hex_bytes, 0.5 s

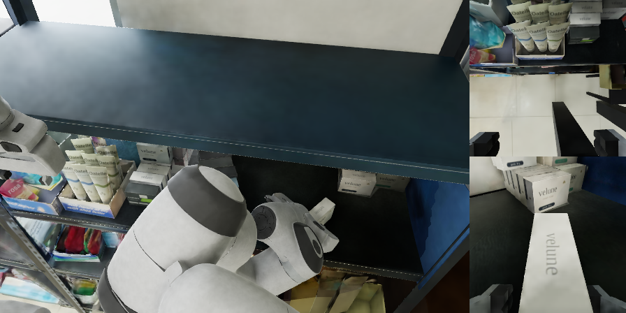R 209 800 541, 54 69 48, 66 0 -75, 53. L -423 526 459, 1 100 2, 98 -1 -18, 77. Camera 837, 0 71 70, 100 0 0

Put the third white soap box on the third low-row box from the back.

7E77FB8867F8A688044B0800800800800800800022
